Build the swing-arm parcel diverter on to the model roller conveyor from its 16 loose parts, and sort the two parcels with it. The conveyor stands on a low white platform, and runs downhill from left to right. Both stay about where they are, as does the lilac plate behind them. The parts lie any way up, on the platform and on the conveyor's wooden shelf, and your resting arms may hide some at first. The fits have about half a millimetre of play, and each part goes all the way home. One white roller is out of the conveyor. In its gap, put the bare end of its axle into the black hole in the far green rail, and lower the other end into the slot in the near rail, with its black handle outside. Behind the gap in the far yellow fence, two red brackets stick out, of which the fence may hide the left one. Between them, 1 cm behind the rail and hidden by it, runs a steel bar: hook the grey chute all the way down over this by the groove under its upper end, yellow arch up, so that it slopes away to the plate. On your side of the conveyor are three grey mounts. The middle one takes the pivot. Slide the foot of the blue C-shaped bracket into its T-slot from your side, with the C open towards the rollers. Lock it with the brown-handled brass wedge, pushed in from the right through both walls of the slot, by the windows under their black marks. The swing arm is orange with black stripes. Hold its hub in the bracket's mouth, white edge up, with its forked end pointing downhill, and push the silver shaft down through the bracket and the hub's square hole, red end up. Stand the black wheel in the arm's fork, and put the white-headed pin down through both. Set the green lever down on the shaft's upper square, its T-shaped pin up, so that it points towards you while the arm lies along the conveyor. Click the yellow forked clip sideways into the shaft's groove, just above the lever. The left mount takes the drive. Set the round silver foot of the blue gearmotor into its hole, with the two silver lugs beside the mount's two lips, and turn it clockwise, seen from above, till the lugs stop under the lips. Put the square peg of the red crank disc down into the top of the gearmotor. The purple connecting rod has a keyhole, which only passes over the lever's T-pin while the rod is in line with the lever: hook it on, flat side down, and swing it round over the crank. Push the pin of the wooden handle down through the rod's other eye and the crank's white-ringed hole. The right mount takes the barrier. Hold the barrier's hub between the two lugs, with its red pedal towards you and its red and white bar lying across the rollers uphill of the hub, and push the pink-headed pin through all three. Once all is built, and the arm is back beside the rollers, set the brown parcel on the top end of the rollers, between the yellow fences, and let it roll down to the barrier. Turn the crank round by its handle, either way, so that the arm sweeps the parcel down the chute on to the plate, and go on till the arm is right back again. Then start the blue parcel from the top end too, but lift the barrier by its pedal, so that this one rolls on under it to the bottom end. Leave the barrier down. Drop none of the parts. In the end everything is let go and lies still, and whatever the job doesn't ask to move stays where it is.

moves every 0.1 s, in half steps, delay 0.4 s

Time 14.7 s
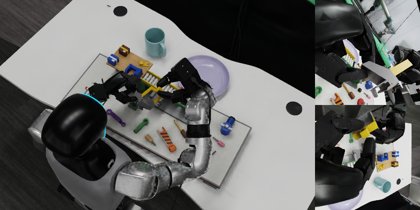C559 R500774426405531491497520598021e524773369 L485790428583529452445554436002e415798398

R500500500500500500490
R500500500500500500492
R500500500500500500492
R500500500500500500492
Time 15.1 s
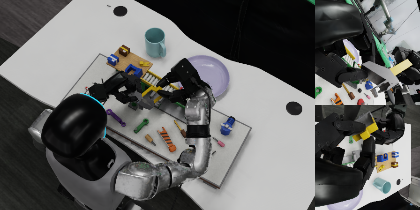C559 R500774426405530491497520598012e524773369 L485790428583529453445553436002e415798398

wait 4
L500500500500500498517
L500500500500500500517
L497504505500502500512
L493510515500500500509
L490512520500498500507
L488512520500498500506
L490510518500498500506
